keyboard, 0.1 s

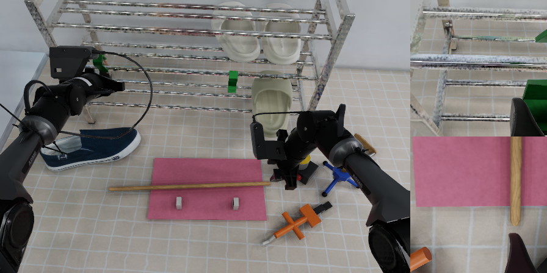R 171 686 385, -19 97 12, -3 -12 99, 40. L -253 554 568, 6 58 82, 100 -1 -7, 22. Camera 764, 0 81 58, 100 0 0

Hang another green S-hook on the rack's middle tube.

R> d1 L> x22
